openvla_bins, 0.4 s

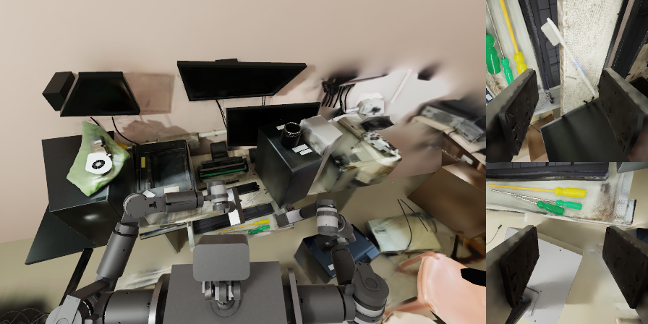R 183 257 987, -29 40 87, 91 -16 37, 46. L -12 214 1086, 22 18 96, -25 -94 24, 44. Camera 1056, 1 -63 -77

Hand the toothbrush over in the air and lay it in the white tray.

127 126 128 130 127 127 136 128 127 128 129 129 128 131
